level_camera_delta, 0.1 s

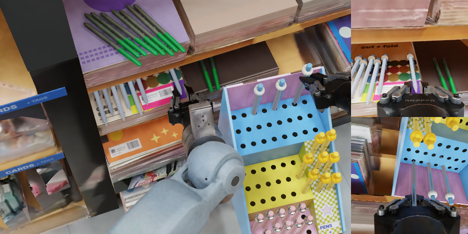R 241 930 557, -35 67 66, -88 0 -47, 9. L 9 1087 627, -21 50 84, 97 0 24, 19. Camera 1162, 0 89 46, 100 0 0

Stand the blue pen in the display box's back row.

R500506499500500500491 L499504504500500500501
